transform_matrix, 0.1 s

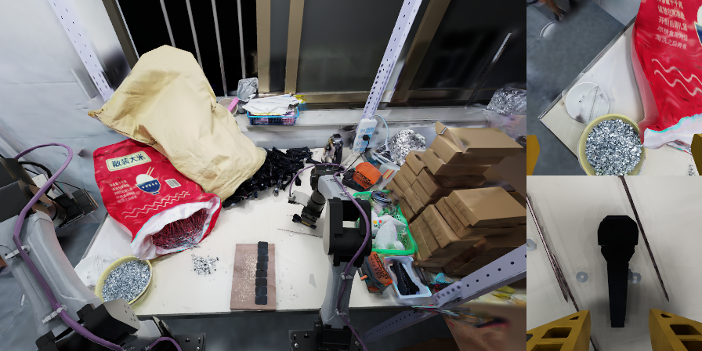R 409 -240 59, 7 13 -99, 87 -49 0, 33. L 236 443 354, 46 41 -79, 67 -74 0, 93. Camera -91 -50 827, 69 -1 -72, -3 -100 -1
right matrix: 0.487 0.871 0.070 0.409 0.861 -0.492 0.127 -0.240 0.145 -0.002 -0.989 0.059; gripper: 0.033
left matrix: 0.587 0.668 0.457 0.236 0.529 -0.744 0.408 0.443 0.613 0.002 -0.790 0.354; gripper: 0.093

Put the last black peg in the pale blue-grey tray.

right matrix: 0.489 0.869 0.069 0.411 0.860 -0.494 0.127 -0.238 0.144 -0.003 -0.990 0.048; gripper: 0.034
left matrix: 0.586 0.668 0.458 0.236 0.530 -0.744 0.407 0.443 0.613 0.004 -0.790 0.354
